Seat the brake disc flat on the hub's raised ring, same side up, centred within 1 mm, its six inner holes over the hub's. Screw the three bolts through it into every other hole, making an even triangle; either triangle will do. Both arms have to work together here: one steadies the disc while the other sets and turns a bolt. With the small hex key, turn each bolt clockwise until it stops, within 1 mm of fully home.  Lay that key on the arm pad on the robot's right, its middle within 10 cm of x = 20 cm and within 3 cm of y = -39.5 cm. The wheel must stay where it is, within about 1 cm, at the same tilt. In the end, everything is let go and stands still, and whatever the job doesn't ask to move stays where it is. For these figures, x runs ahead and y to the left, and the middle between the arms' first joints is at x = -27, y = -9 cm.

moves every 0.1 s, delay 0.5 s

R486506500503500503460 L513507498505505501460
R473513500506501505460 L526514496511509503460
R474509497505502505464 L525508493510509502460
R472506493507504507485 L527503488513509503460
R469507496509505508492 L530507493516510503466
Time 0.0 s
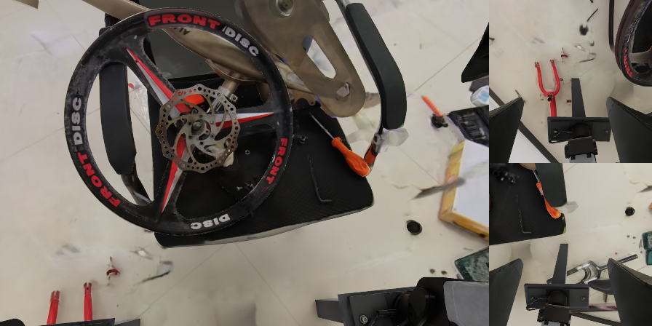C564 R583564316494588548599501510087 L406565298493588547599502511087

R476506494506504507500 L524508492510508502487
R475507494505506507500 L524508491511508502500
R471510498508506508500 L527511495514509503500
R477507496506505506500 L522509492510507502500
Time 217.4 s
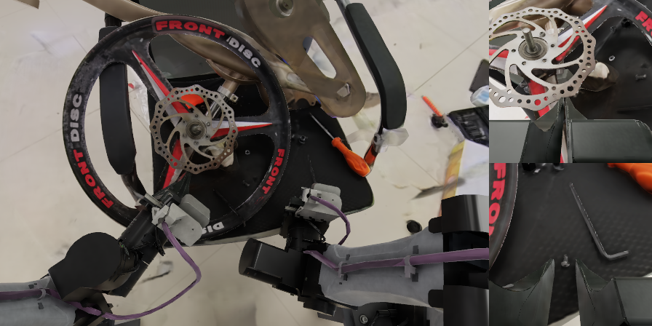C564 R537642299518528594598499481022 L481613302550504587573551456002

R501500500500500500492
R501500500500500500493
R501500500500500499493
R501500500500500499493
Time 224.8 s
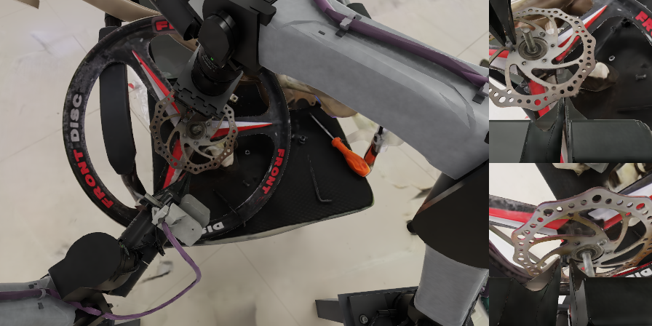C564 R481602322472590533585539466008 L481613302550504587573551456002

hold
hold
hold
R500502500
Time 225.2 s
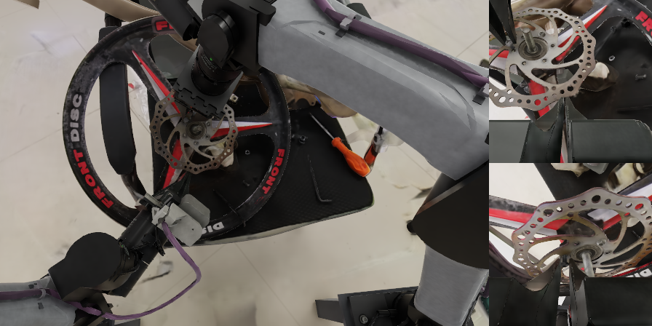C564 R481601322472590533585539466008 L481613302550504587573551456002

R500504499499500499493
R500504499
R500503499
R499502500
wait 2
R500502500
hold
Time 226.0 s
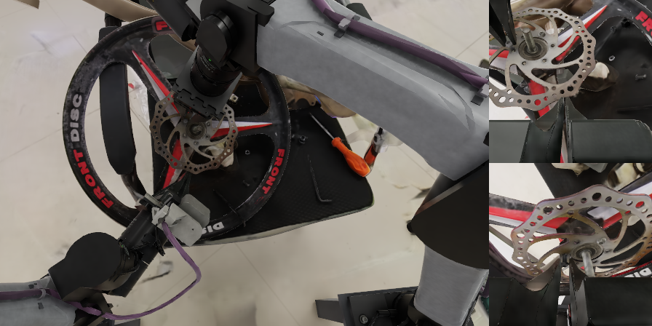C564 R481602321472590532586538466008 L481613302550504587573551456002

hold
hold
R500502500
R500504500
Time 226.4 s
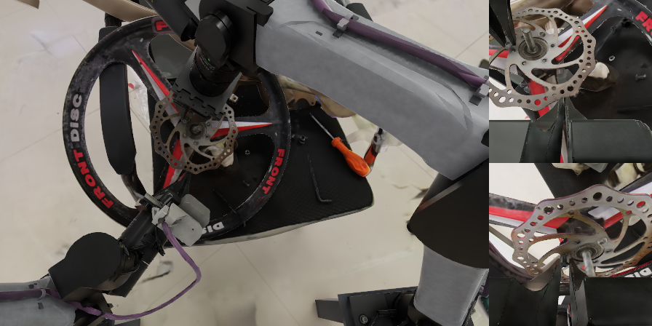C564 R481602322472590532586538466008 L481613302550504587573551456002

R500504500
R500504500
R500503500
R500503500
R500503500
R501503500
R501503499
R501504499
R501504499
R501503499
R500500500
R500500500
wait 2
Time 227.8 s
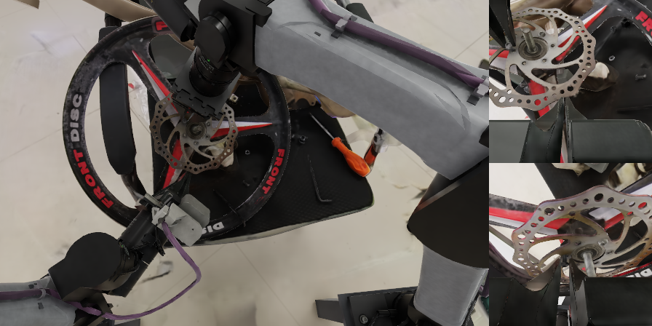C564 R480602322472590533586539466008 L481613302550504587573551456002

R501501502
R501502504
R501502504
R501501503
R501501503
R501501503
R500501503
R500501503
R500501502
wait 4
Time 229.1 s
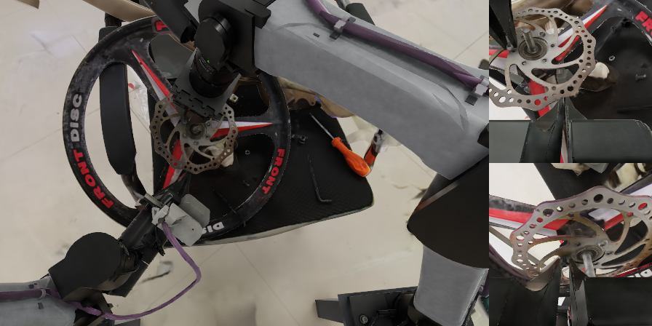C564 R480602322472590532586539466008 L481613302550504587573551456002

R500500500
hold
hold
hold
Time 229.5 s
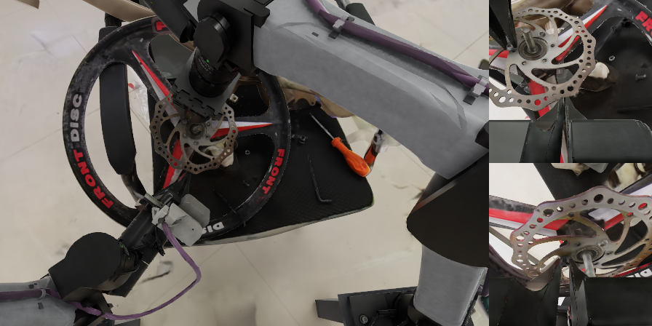C564 R480602322472591532586538466008 L481613302550504587573551456002

hold
hold
R501500500
hold
hold
hold
hold
R501499499
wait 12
R501500499
hold
hold
R500500500
hold
hold
hold
L500500501
hold
hold
hold
hold
hold
hold
R499500502
R499500502
hold
hold
hold
R499500502
R499500502
hold
hold
hold
hold
R499499502 L500500500
hold
hold
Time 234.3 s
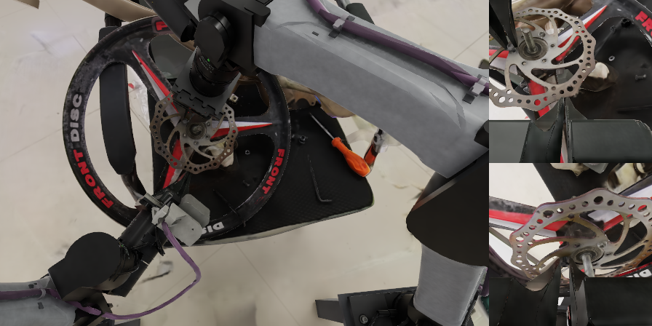C564 R481602322472591532586538466008 L481613302550504587573551456002

R500498500
R500497500
R500498500
R500498500
R500498500
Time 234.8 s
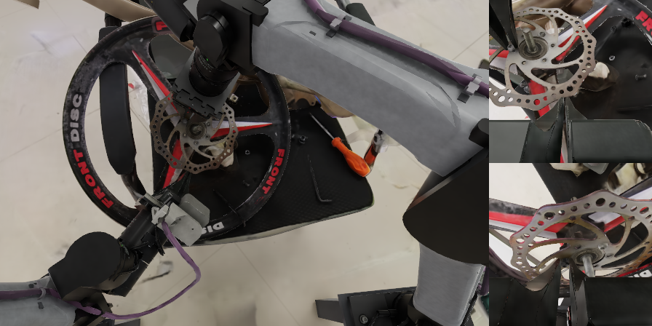C564 R480603322473591532586538466008 L481613303550504587573551456002

R500498500
R500498500
R500498500
R500498500
R500498500
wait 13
R500499501
R499500501
hold
hold
hold
hold
R499501501
R499501501
R499501501
hold
R499502501
hold
hold
hold
hold
hold
hold
hold
hold
hold
R500502500
R500502500
R500503500
R500503500
R500502500
hold
hold
R500500500500500500514
R500500500500500500511
R500500500500500500508
R503502497
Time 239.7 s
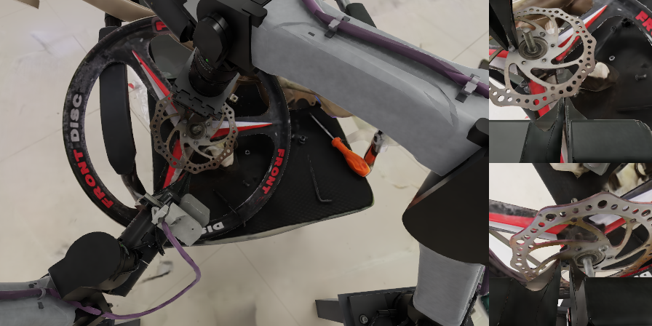C564 R480603323472591532586538467008 L481613303550504587573551456002

R503502498
R503502498
R503501498
R503501498
R502501498
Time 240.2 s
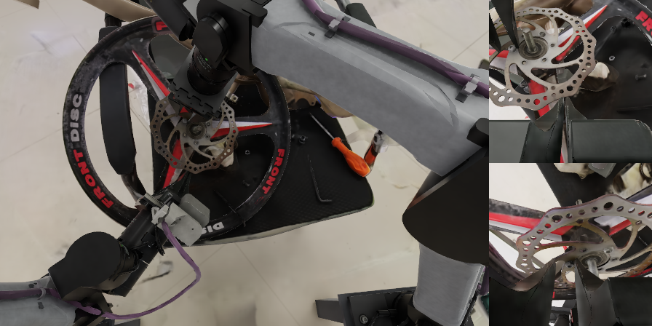C564 R479603323471590533586540467019 L481613303550504587573551456002

R502501498
R502501498
R502501499
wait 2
R500495500
R500491500501500502500
R500487501502500503500
R499484501503500504500
R503474494503500503500
R507463487503500503500
R518463479502503501500
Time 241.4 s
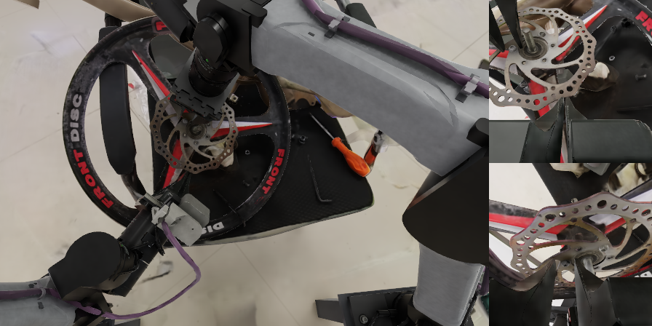C564 R480603322473591532586538466019 L481613303550504587573551456002

R525466475502506500500
R530475473501508498500
R528493474501509496500
R527505476501510496500
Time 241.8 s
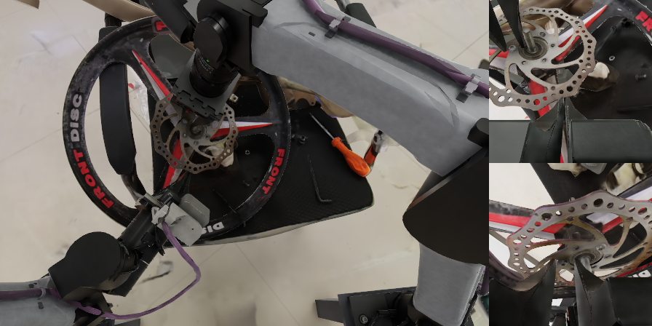C564 R482603321474592531587536466019 L481613303550504587573551456002

R526511478501510496500
R522515483502509497500
R518518487503509498500
R517522488502508497500
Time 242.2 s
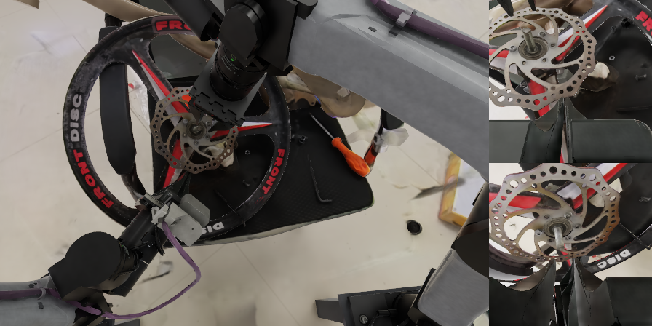C564 R492596313480593531586532460019 L481613303550504587573551456002

R515526490502507497500
R512528492503507498500
R511527493503506498500
R509528498503506499500
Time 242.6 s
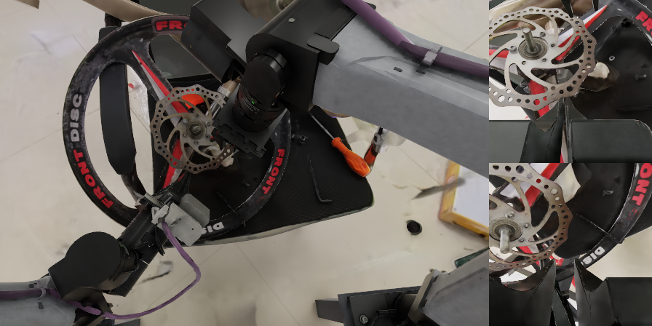C564 R501605306490595531584525452019 L481613303550504587573551456002

R508528504503505500500
R508528507503505500500
R506520505502503499500
R505519509501503499500
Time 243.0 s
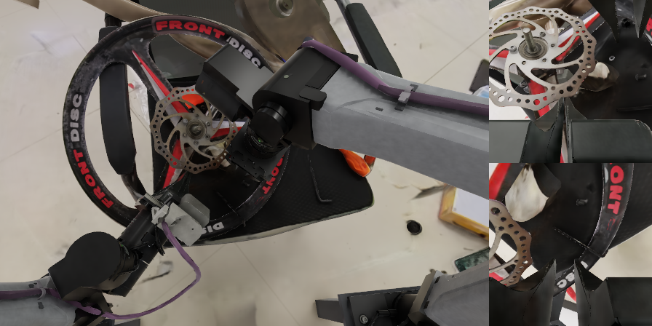C564 R507619303498595530582519446019 L481613303550504587573551456002

R503520513
R504522513
R504521510
R503515507
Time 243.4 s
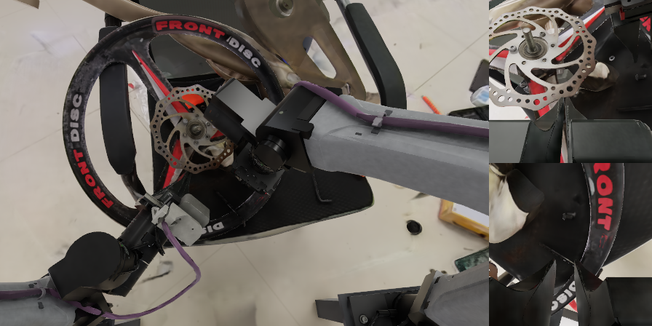C564 R508628303499595533580520444019 L481613303550504587573551456002

R503512506
R503511506
R503511506
R503512506
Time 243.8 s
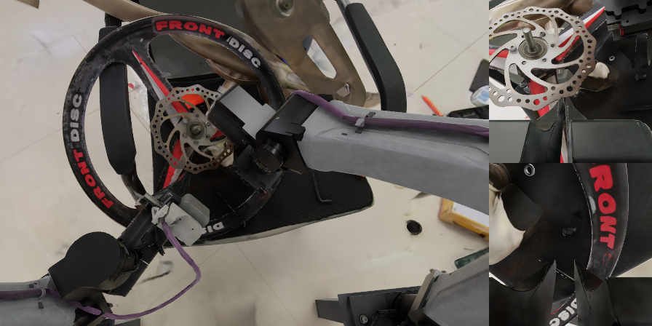C564 R508633306499594533579521442019 L481613303550504587573551456002

R502512506
R502512505
R503509504
R503507502
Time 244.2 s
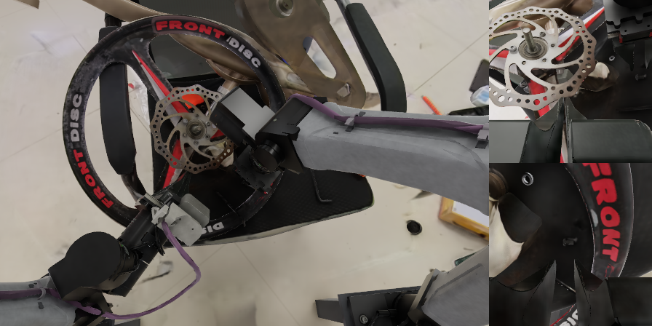C564 R509636308499594534578521442019 L481613303550504587573551456002

R502505502
R501504502
R501504502
R501504502
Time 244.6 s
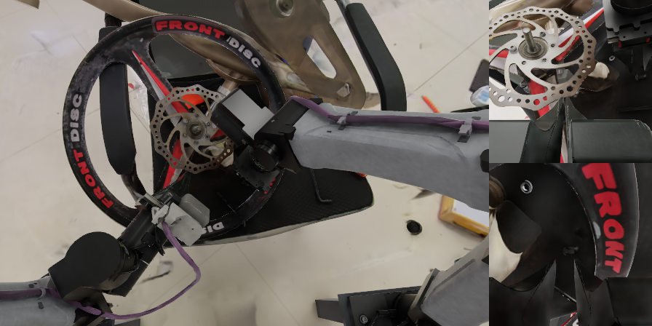C564 R509638309500594533579521442019 L481613303550504587573551456002

R501503502
R501502501
hold
hold
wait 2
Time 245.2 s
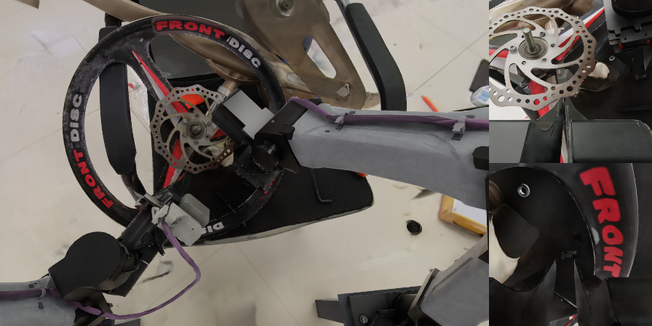C564 R509639309500594533579520442019 L481613303550504587573551456002

R498503498500499500500
R497505496
R497505496
R497505496
R495505496
R495506495
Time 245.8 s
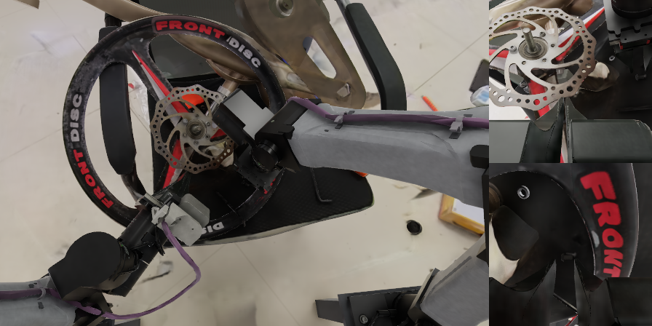C564 R509640310500594534579521442019 L481613303550504587573551456002

R495507495
R495505495
R496502496
R496500496
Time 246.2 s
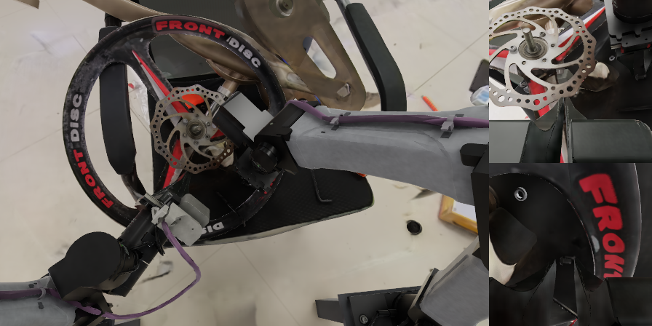C564 R509641310500594533579520442019 L481613303550504587573551456002

R496501495
R496501495
R496501495
R496501496
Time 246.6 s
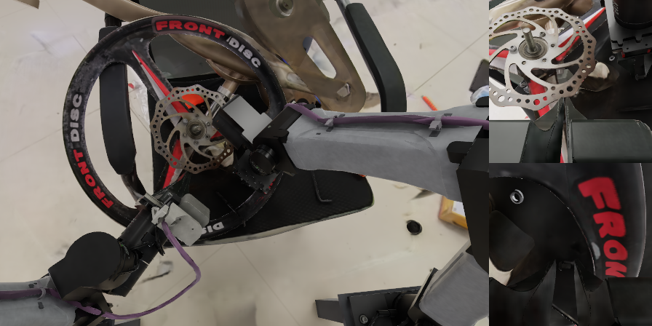C564 R509643310500594533579520442019 L481613303550504587573551456002

R496500496
R496499496
R496497496
R496497496
R496498497
R496498497
R496498496
R496498496
R496498496
R496498496
R496498497
R496498497
R496498496
R496496496
R496495496
R496495497
R495495497
R495495497
R495495497
R495495497
R495495498
R496495498
R496495500
R496495501
R496495501
R496495501
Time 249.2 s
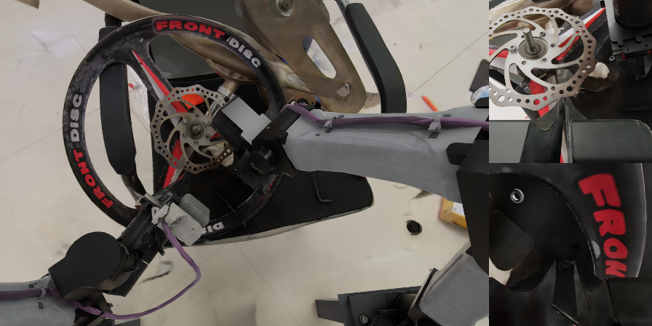C564 R509643309501594534580520443018 L481613303550504587573551456002

R496496501
R496495502
R497496503
R498496504
R498496504
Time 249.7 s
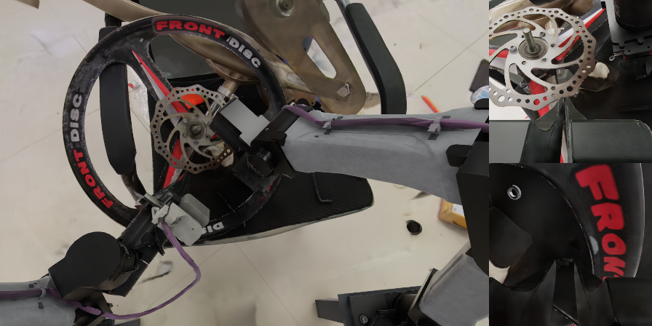C564 R509643309501594533580519443018 L481613303550504587573551456002

R499496504
R500497503
R500498502
R501499502
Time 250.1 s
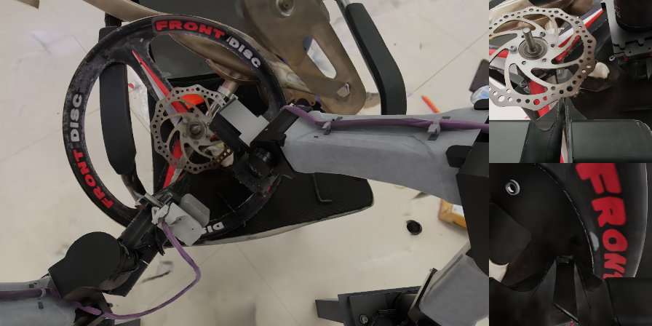C564 R508643308501595532580519443018 L481613303550504587573551456002

R501500501
hold
R502501502
R502502502
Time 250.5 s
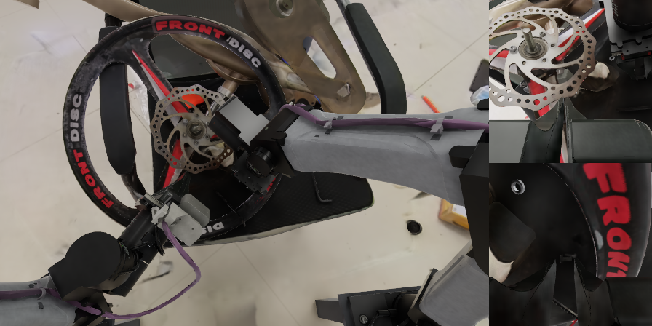C564 R508642308500594533580520443018 L481613303550504587573551456002

R503503502499501499500
R503504501
R502504501
R503505501
R503505501
R503505501
R503505500
R503505500
R503505501
R503505500
R502505499
R501505499
R501504499
R501503499
hold
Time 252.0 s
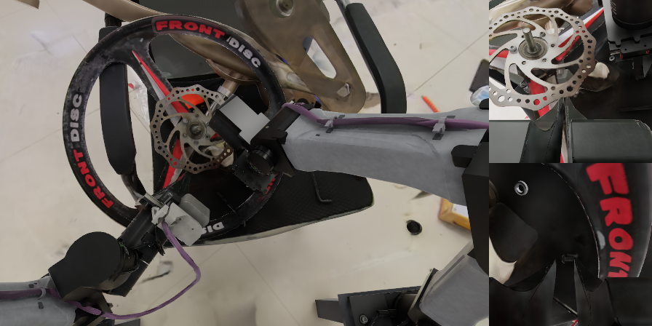C564 R508642309500594533579521442018 L481613303550504587573551456002

hold
hold
R500502500
R500502500
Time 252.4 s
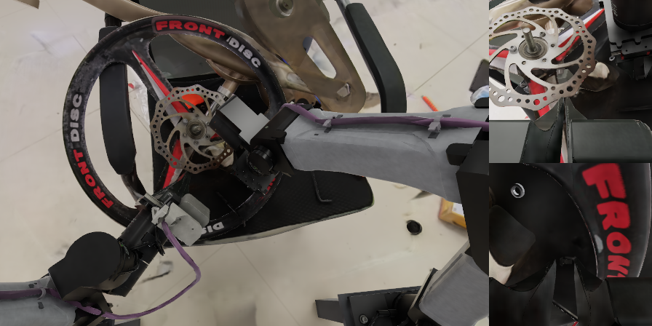C564 R508643309500595533579520442018 L481613303550504587573551456002

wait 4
R500501500500500500482
R500501500500500500482
R500501500500500500490
R500501500500500500490
R500501500500500500490
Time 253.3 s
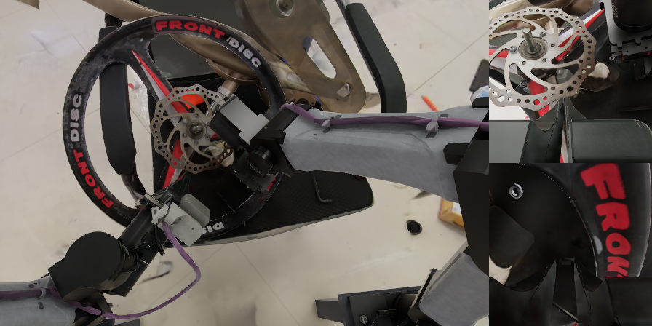C564 R508643309501595532579519442018 L481613303550504587573551456002

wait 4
R500499500
R499496501501500501490
R498494502
R498492502502500502490
R496484496
R495475490
R501465487500495501490
R504456489501491502490
R507459494500485503490
R511468497499479503490
R516477498497476501490
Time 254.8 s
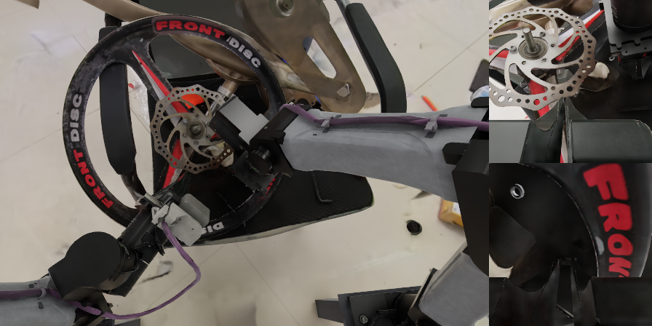C564 R509643308502595531579518442012 L481613303550504587573551456002

R520482496496474499490
R519485493496472499490
R517487492496471500490
R516488492497471501490
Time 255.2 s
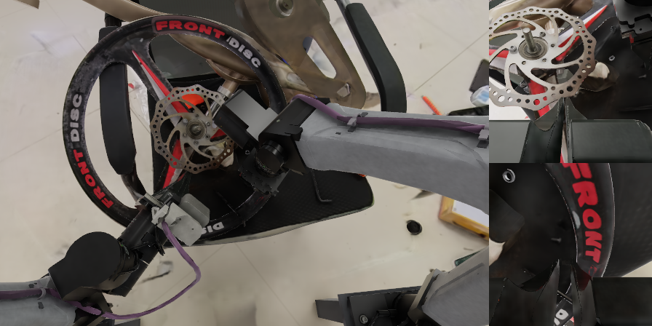C564 R512635305499596529585516449012 L481613303550504587573551456002

R516490491497471501490
R515492490496471501490
R514494489496471501490
R513495489496471501490
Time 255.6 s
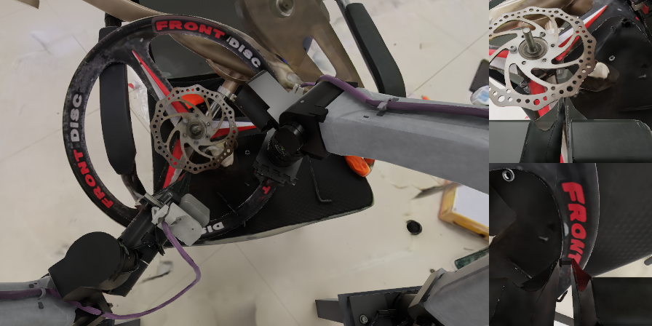C564 R519633307495597524594512469012 L481613303550504587573551456002

R512495490497471502490
R511496490497472502490
R511497490497472502490
R510498490497472503490
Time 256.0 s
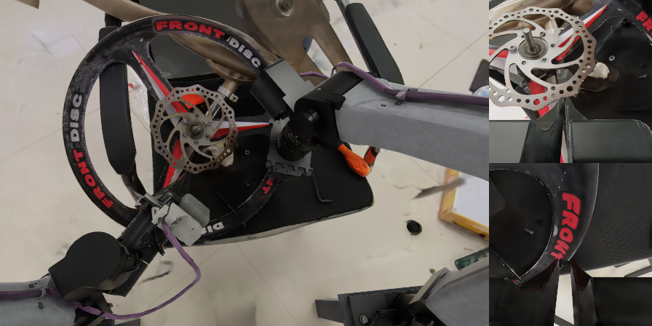C564 R523632307490598518599511493012 L481613303550504587573551456002

R509499491498472504490
R508500491498471504490
R508501490498471504490
R507502490499472505490
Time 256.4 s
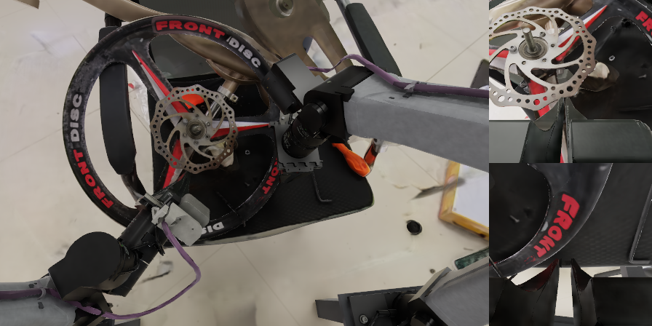C564 R527632306486598513598511518012 L481613303550504587573551456002

R507503490499472505490
R506504490500472506490
R504504491501472507490
R503504491501472508490
